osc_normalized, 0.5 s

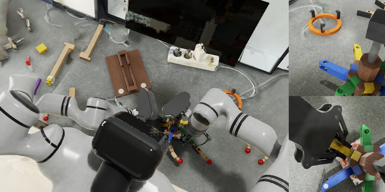R 271 -88 71, 0 1 -100, 93 -37 0, 12. L 272 11 54, 40 -50 -77, -78 -62 0, 12. Camera 2 -65 1013, 32 19 -93, 51 -86 0

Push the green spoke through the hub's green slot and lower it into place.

[0.028, 0.069, -0.001, 0.000, 0.000, 0.000, 1.00, 0.000, 0.000, 0.000, 0.000, 0.000, 0.000, 1.00]
